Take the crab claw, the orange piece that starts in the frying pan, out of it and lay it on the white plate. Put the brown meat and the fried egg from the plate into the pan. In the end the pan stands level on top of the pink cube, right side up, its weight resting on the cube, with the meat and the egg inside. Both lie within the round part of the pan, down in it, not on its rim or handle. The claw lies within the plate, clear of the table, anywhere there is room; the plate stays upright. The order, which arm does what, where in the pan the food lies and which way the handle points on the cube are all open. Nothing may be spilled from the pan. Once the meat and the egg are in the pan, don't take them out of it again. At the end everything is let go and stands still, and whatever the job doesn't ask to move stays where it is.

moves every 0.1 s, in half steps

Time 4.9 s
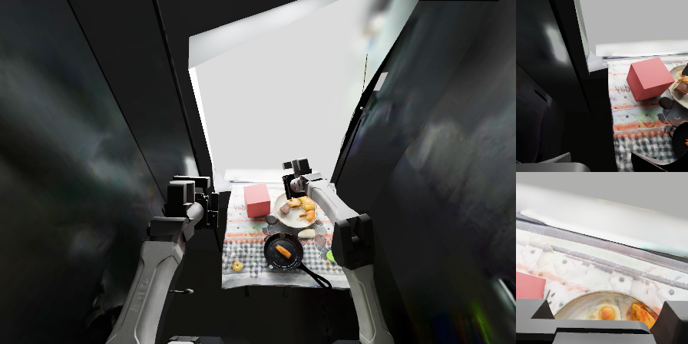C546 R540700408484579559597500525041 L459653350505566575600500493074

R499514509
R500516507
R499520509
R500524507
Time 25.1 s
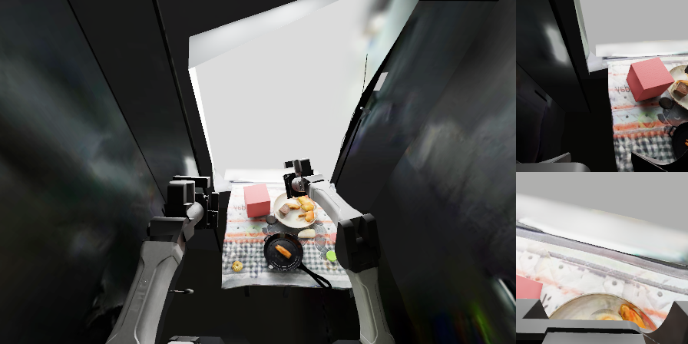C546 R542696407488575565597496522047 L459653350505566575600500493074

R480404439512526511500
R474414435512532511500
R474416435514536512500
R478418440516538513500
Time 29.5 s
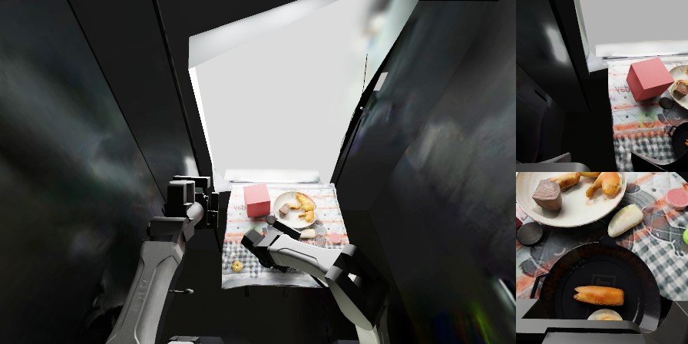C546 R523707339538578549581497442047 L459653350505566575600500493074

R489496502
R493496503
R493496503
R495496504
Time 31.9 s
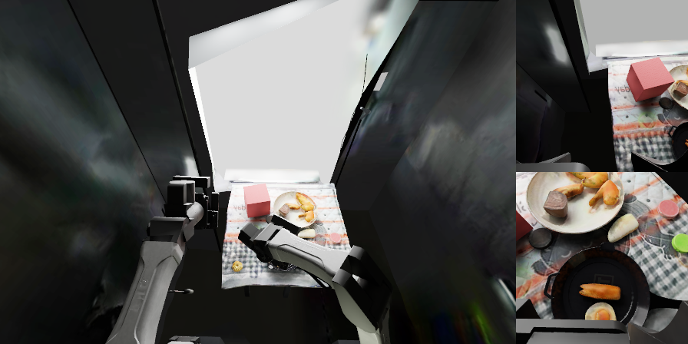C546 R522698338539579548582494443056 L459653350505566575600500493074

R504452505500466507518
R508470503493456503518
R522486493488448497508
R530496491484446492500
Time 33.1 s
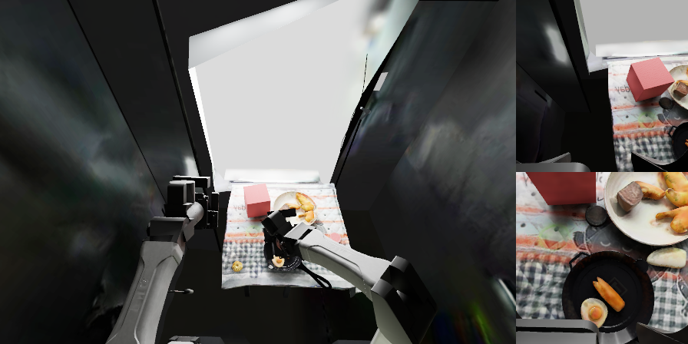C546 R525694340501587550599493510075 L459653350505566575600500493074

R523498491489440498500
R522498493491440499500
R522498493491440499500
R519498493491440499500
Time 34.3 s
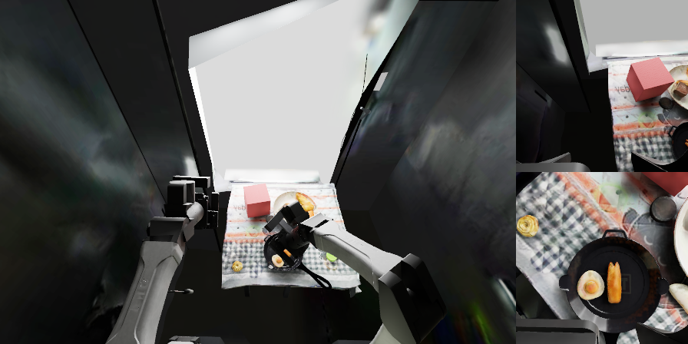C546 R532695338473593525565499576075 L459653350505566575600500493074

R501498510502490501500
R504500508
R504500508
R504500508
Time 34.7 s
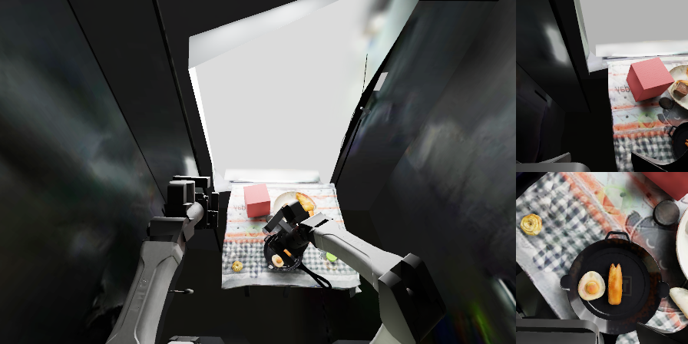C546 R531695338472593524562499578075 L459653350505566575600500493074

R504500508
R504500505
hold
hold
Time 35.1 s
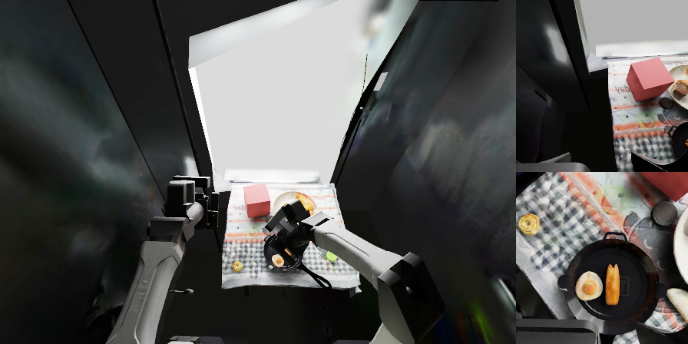C546 R532695339472593524562499578075 L459653350505566575600500493074

hold
R491510518500500500460
R478518536500500500460
R476530544500500500475
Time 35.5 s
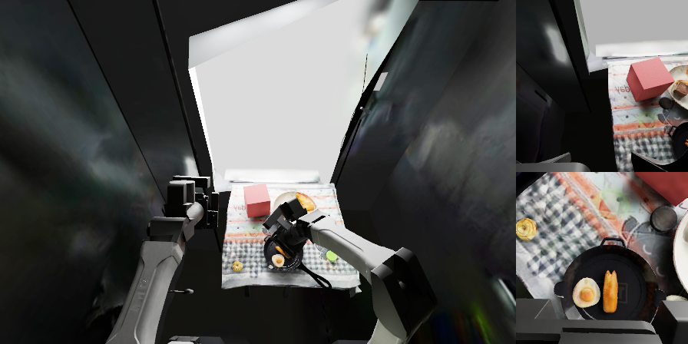C546 R530696341472593523562499579038 L459653350505566575600500493074

R478532541
R483522529502500501508
R487518523
R490516519
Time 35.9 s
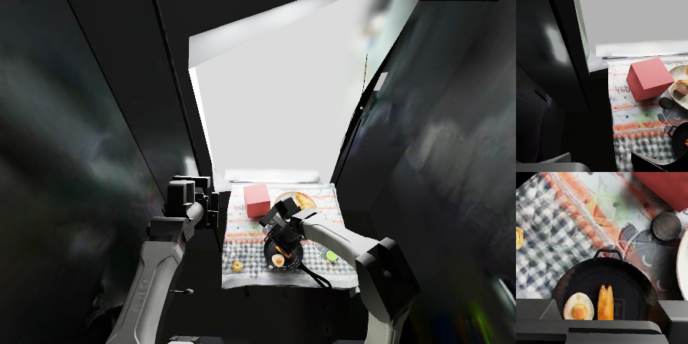C546 R527701346472593523562499579034 L459653350505566575600500493074

R493514514
R494516508
R496516507
R496518507
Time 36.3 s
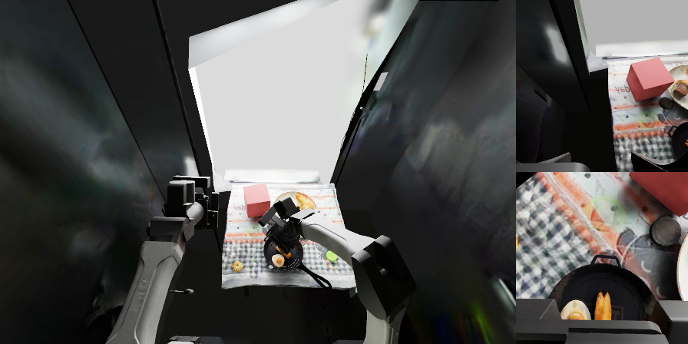C546 R527703348472593524562499579034 L459653350505566575600500493074

R499524502
R500526500
R502528497
R504526493
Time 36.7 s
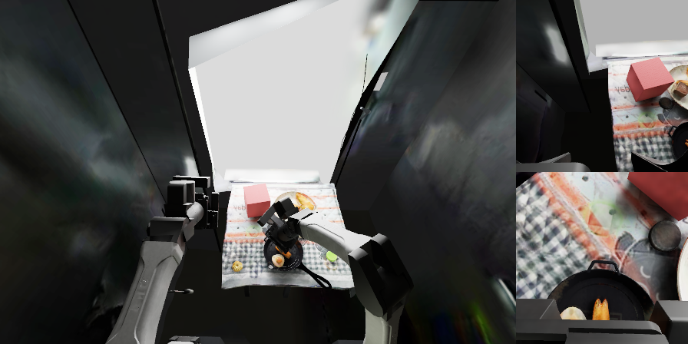C546 R526704350471592525562498579034 L459653350505566575600500493074

R506522492
R506520487
R506520487
R506518487
R508518488
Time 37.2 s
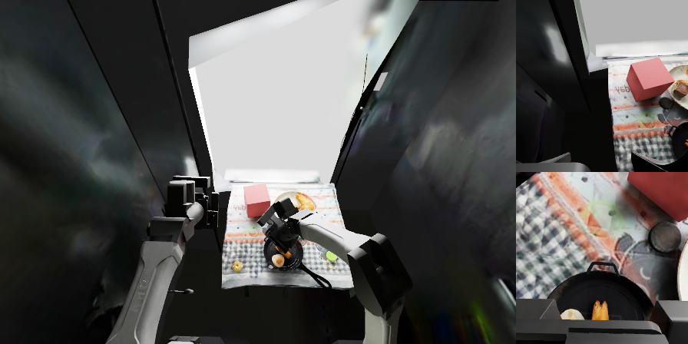C546 R526705350471592525562498579034 L459653350505566575600500493074

R506518487
R507514490
R503506495
hold
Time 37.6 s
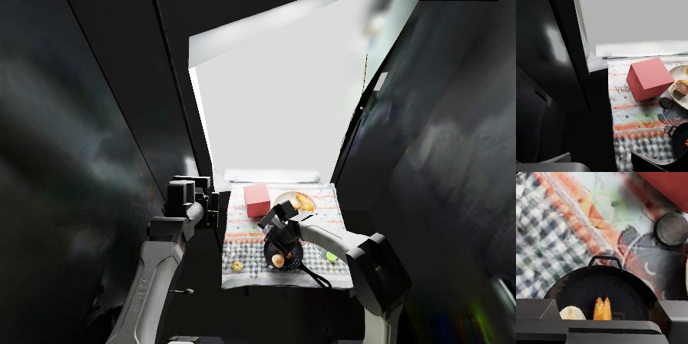C546 R526707348472593523562499579034 L459653350505566575600500493074

hold
R499500502500500500495
R499500502500500500495
R500500500500500500489
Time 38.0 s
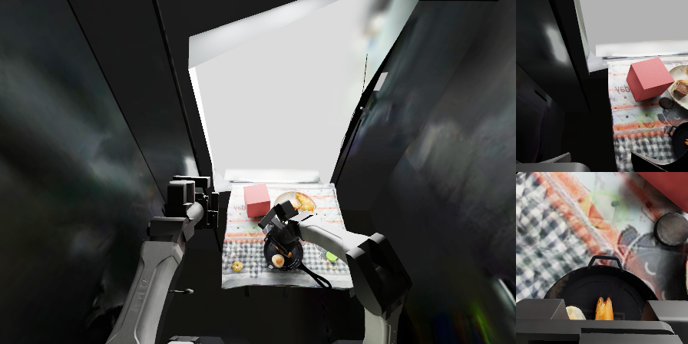C546 R526707348472593523562499579027 L459653350505566575600500493074

R500498500500500500489
R499498502500500500489
R499498502500500500489
R499498502500500500495
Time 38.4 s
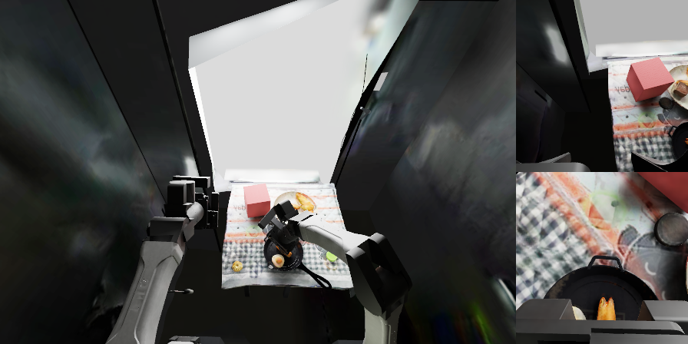C546 R526707348472593523562499579020 L459653350505566575600500493074

R499498502500500500495
R499498502500500500495
R499498502500500500505
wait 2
R499484502503500502500
R499468502506500502500
R499446502508500503500
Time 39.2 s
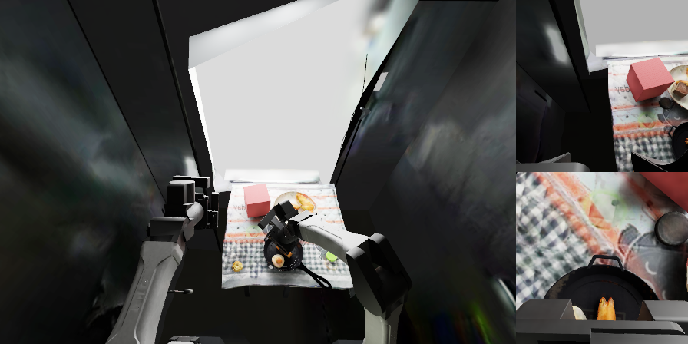C546 R527707347472593522562500579020 L459653350505566575600500493074

R498422503509500504500
R496392514513500506500
R491368528516500508500
R501376556521500512500
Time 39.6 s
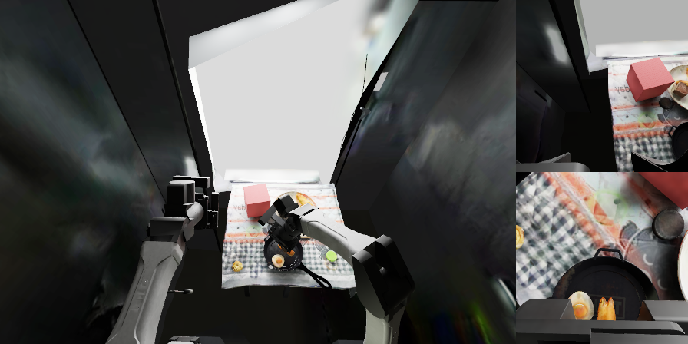C546 R527698347474594520562501579020 L459653350505566575600500493074

R514396577524500511500
R522426568519500508500
R527454568514498504500
R525478571511494502500
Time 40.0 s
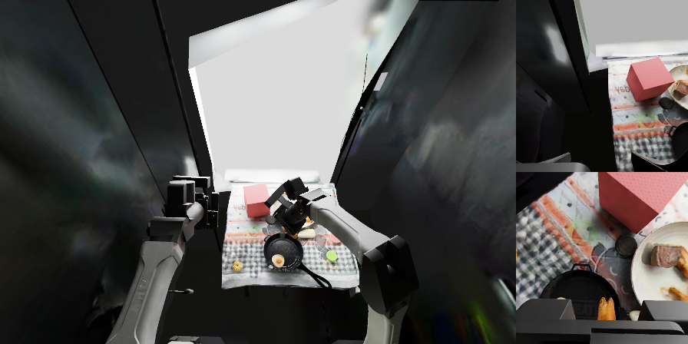C546 R532688359471591529564496577020 L459653350505566575600500493074

R527494578508494503500
R533500580508494503500
R533496580511494502500
R531490580511494502500
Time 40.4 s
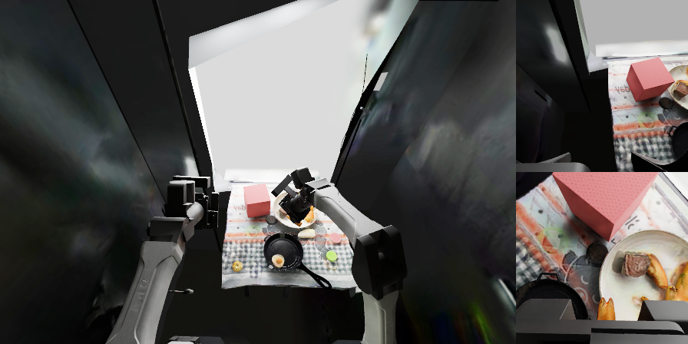C546 R538689372470590531564495577020 L459653350505566575600500493074

R526506573506492502500
R520526564502494501500
R512526539500494500500
R503534517496494499500
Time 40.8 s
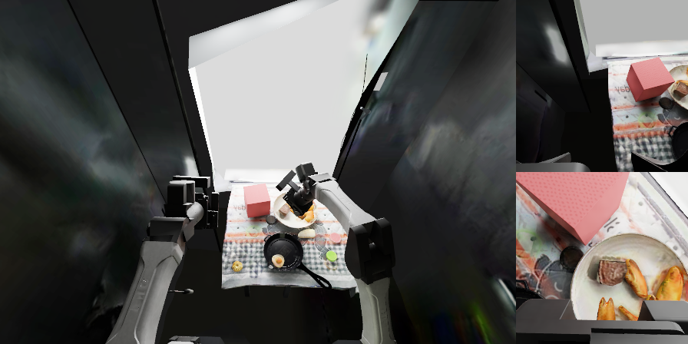C546 R542695381470591530563495578020 L459653350505566575600500493074

R496530507496494499500
R493528507496496499500
R494518508
R496514507
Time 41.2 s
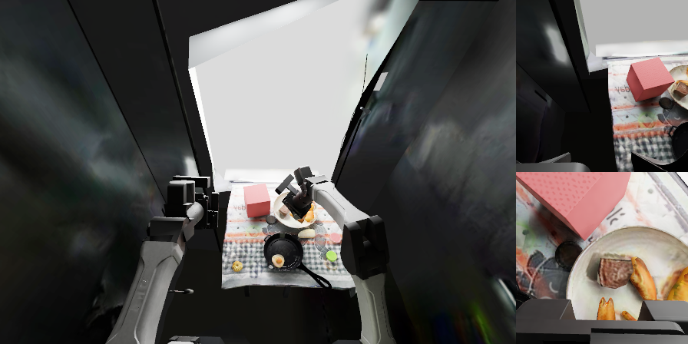C546 R542701381471592525562498579020 L459653350505566575600500493074

R496510507500498500500
R496510507
R496510507
R496510507500498500500
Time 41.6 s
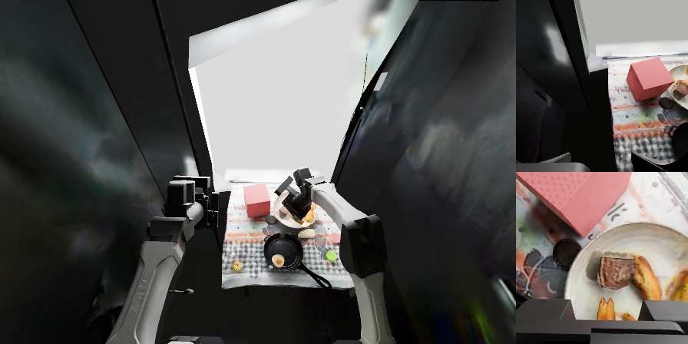C546 R542703381471593524562499579020 L459653350505566575600500493074

R496510507
R494514508500498500500
R494512508
R494508508
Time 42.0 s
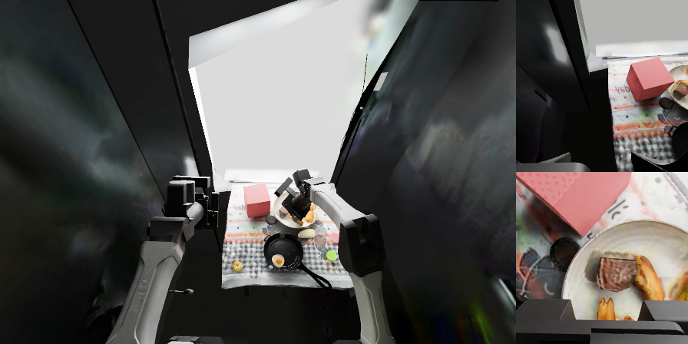C546 R542705381472593523562499579020 L459653350505566575600500493074

R494506506
R495504504
R495504504
R495504504
R496502502
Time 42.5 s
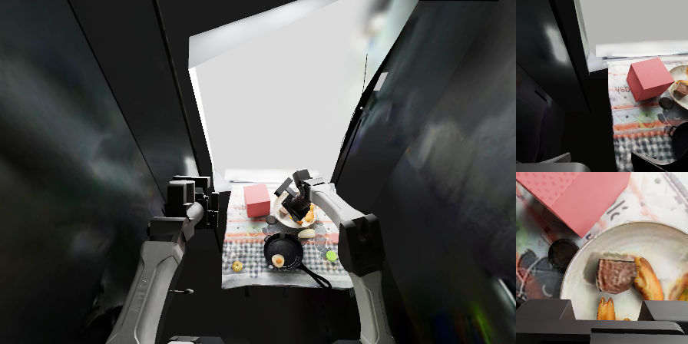C546 R542706381471593523562499579020 L459653350505566575600500493074

R496500502
hold
R499500502500500500514
R499500502500500500511
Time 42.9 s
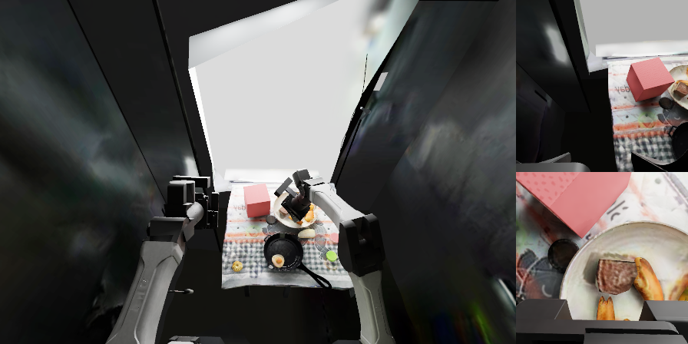C546 R542706381472593523561499579029 L459653350505566575600500493074

R499500502500500500507
R499494502
R498490503
R499490502
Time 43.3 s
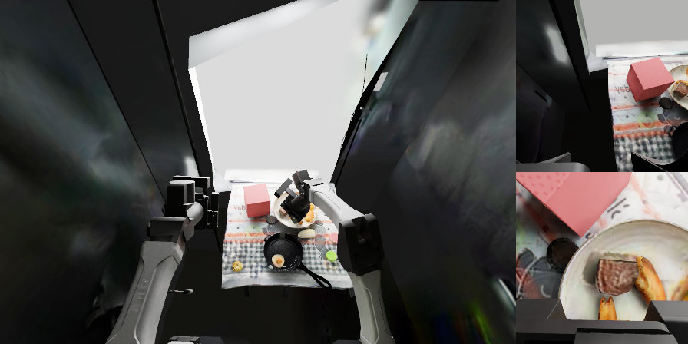C546 R542707381472593523561499579029 L459653350505566575600500493074

R501492503
R503472499504500501500
R503452499506500502500
R502424497512500503500
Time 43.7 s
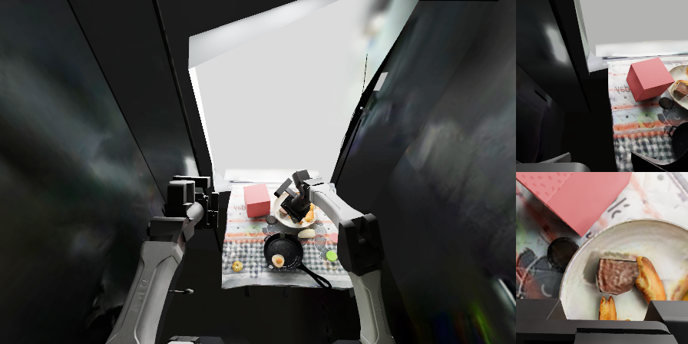C546 R542707381472593522561500579029 L459653350505566575600500493074

R503398499517500504500
R496394499522508510500
R491404499524514514500
R490432493524526518540
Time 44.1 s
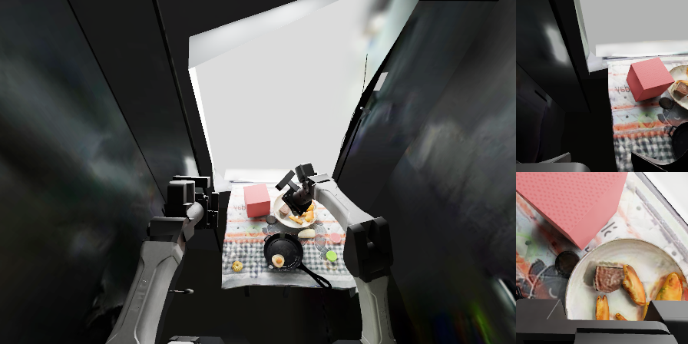C546 R541694384468588535564493577036 L459653350505566575600500493074

R494466479514536522540
R494488472508542524531
R495494471507544526509
R496488473509546525500
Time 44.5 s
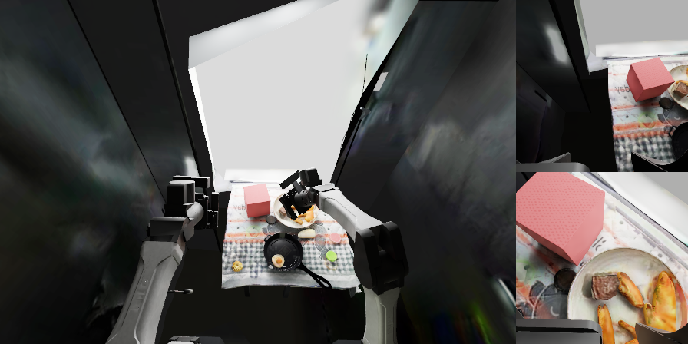C546 R539694384465580549577495564073 L459653350505566575600500493074

R498482474509548525500
R495480475511548527500
R492482476511548527500
R489488473509548525500
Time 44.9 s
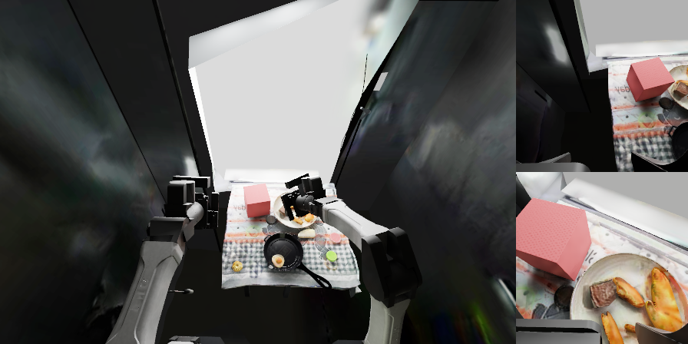C546 R538693384466570562587500549073 L459653350505566575600500493074

R491492475509548525500
R495492475507542522500
R501492477505536518500
R505488482502526511500
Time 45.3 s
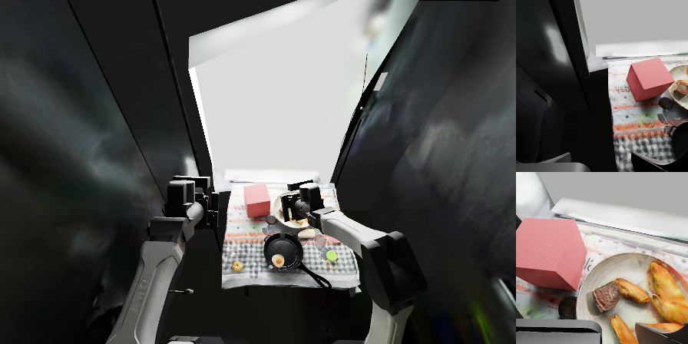C546 R535693383471563572595508531073 L459653350505566575600500493074

R507486483501518506500
R506484484502512504500
R504484483503508502500
R504484483503506502500
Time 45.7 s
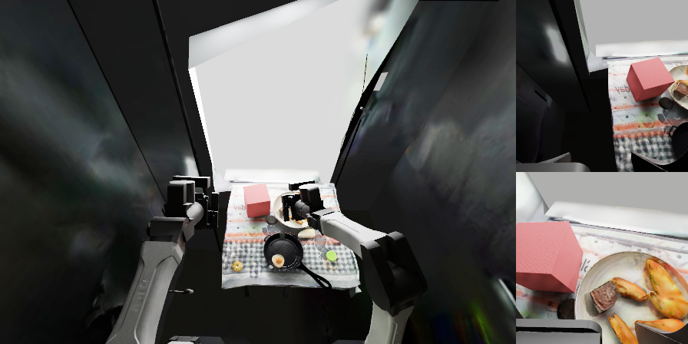C546 R536694383474563573596509527073 L459653350505566575600500493074

R504484483
R501484488
R502490494
hold
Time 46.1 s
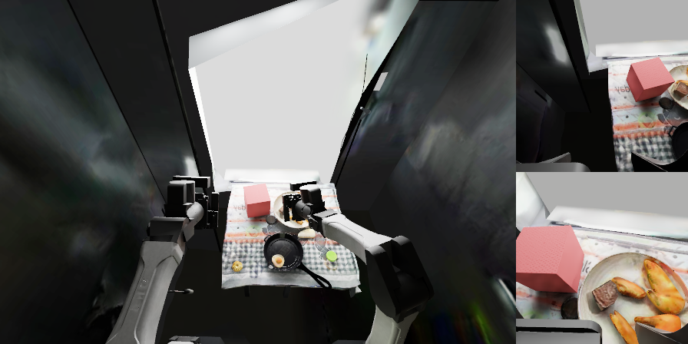C546 R536691381474561575596510525073 L459653350505566575600500493074

R502506497
R501506498
hold
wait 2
R497510519500500500492
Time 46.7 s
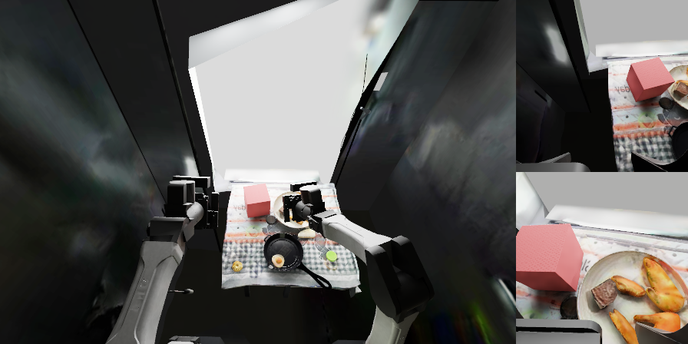C546 R536691381475561575596510525071 L459653350505566575600500493074

R492518538500500500492
R487528559500500500495
R486538572
R490536558
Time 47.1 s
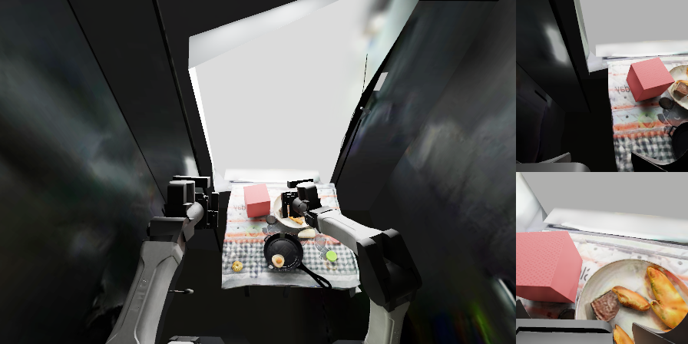C546 R534694387475561575596510525065 L459653350505566575600500493074

R493534546
R495530540
R495532537
R497538529
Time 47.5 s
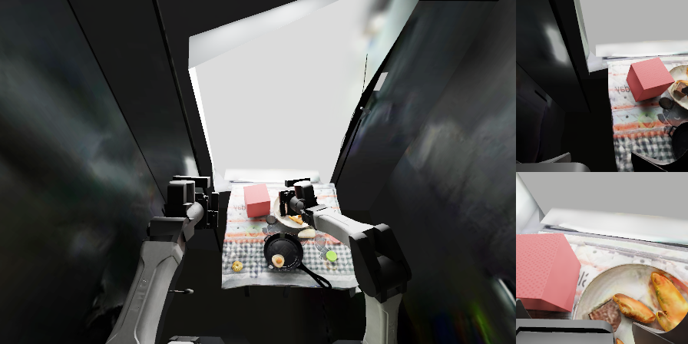C546 R533697391475561575596510525065 L459653350505566575600500493074

R499534523
R500532522
R500530522
R500530522
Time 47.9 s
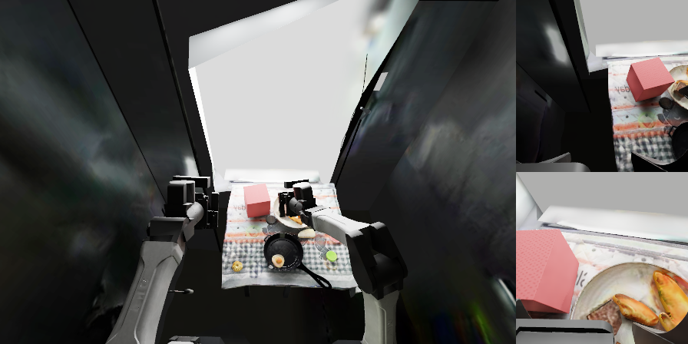C546 R533700392475561575596510525065 L459653350505566575600500493074

R501534517
R501536517
R502538516
R503536514
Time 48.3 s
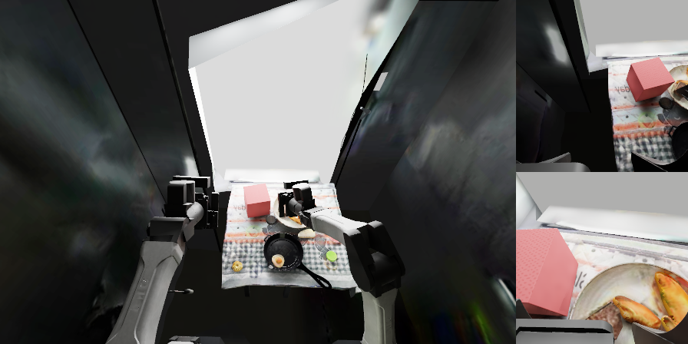C546 R532701393474560576596510525065 L459653350505566575600500493074

R502532511
R502528511
R502526511
R502526511
R502526511
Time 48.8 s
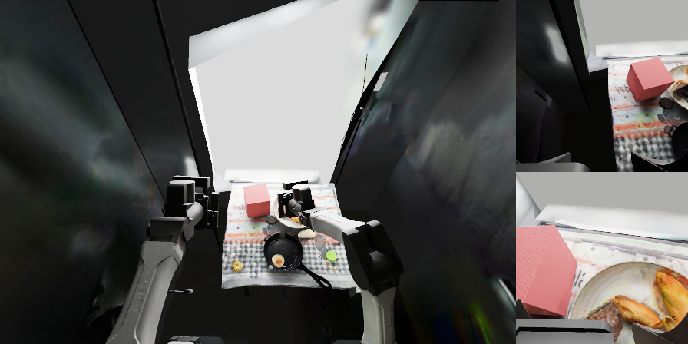C546 R532703393475561575596510525065 L459653350505566575600500493074

R503522509
R503508509
R503494509
R502490508
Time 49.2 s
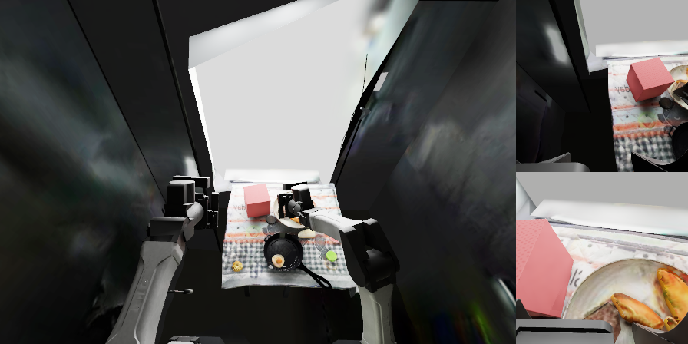C546 R533705394475561575597510524065 L459653350505566575600500493074

R501496503
hold
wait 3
R501502498498502499495
R501502498498502499495
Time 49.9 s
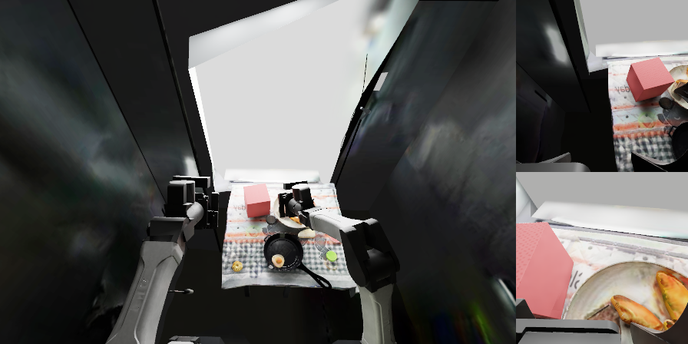C546 R533705394475561575596510525061 L459653350505566575600500493074

R501502498498502499489
R501502498500502500489
R500500500500502500489
R499502497500502500489
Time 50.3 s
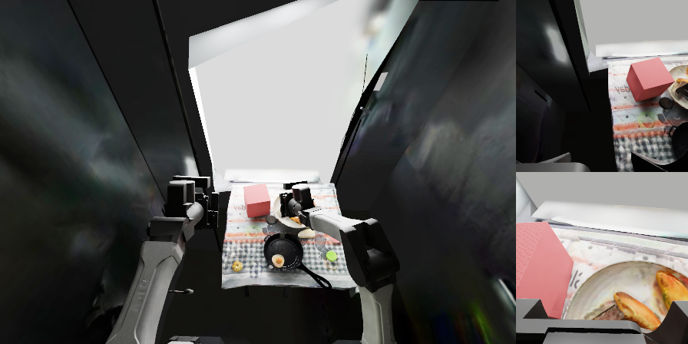C546 R533705394475561575596510525046 L459653350505566575600500493074

R498502499500502500495
R499502497500500500489
R501502498500502500495
R501502498500502500495
